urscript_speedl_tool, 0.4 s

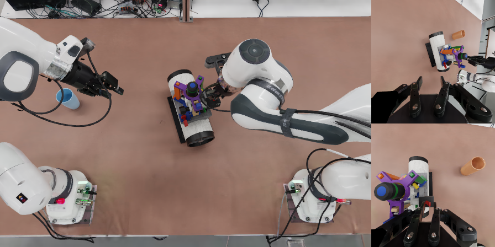R 125 759 396, -9 98 17, 96 4 28, 25. L -244 666 359, 53 85 1, 85 -53 1, 54. Camera 1038, 0 94 35, 100 0 0

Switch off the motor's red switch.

speedl(in_tool([-0.001, 0.000, 0.000, 0.00, 0.00, 0.00]), a=5) # right
rq_move(180) # right
speedl(in_tool([0.000, 0.000, 0.000, 0.00, 0.00, 0.00]), a=5) # left
rq_move(94) # left
